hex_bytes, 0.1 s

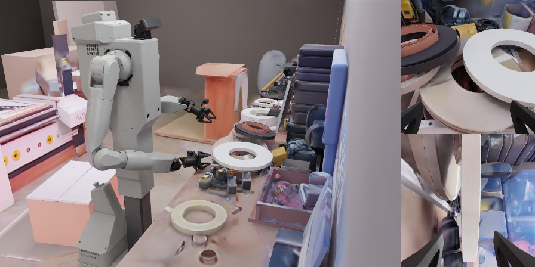R 50 855 1905, 94 2 34, 3 -100 -4, 52. L 76 707 2201, 86 40 -32, -35 0 -94, 89. Camera 922, 0 34 94, 100 0 0

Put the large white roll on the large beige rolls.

8068037FD8008008006B2800800800800800800021
